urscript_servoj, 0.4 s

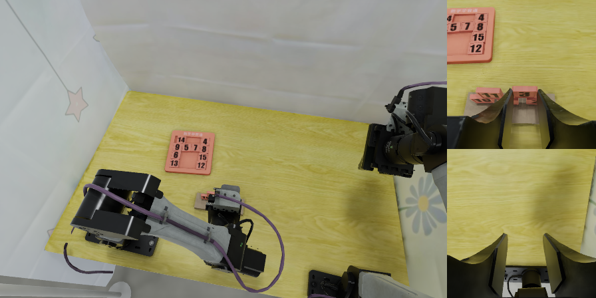R joints 5 73 77 -66 1 4, 264 -285 211, 46 3 -89, 2 -100 -2, 45. L joints -90 107 59 -61 -74 -110, 155 44 80, 96 9 -26, 9 -100 0, 28. Camera -86 -3 781, 48 11 -87, 23 -97 0
servoj([0.0930, 1.2744, 1.3383, -1.1545, 0.0125, 0.0749]) # right
rq_move(124) # right
servoj([-1.5727, 1.8632, 1.0253, -1.0711, -1.2981, -1.9271]) # left
rq_move(172) # left

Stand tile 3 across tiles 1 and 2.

rq_move(120) # right
servoj([-1.5729, 1.8650, 1.0253, -1.0738, -1.2859, -1.9252]) # left
rq_move(203) # left
